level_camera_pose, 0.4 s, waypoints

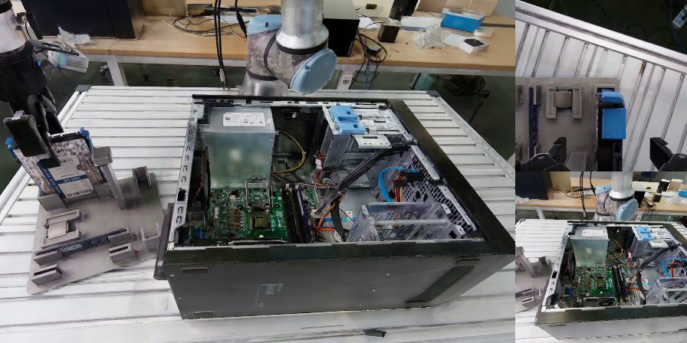R -324 333 365, 0 100 0, -38 0 92, 88. Camera 468, 4 71 71, 100 -6 0
R419583341500600500462500592088

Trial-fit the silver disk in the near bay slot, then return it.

R419582341500600500461500592088
